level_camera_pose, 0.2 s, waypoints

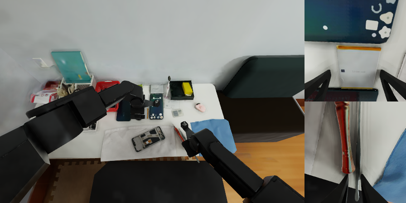R 179 657 128, -1 100 0, 90 1 43, 21. L -71 656 320, -1 100 1, 2 1 -100, 84. Base. Camera 669, 0 86 50, 100 0 0
R545664282499600500590501543021 L482664330499600501502501400084 B500500500

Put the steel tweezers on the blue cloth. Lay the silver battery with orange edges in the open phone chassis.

R545664282499600500590501543015 L483664330500600501502501400078
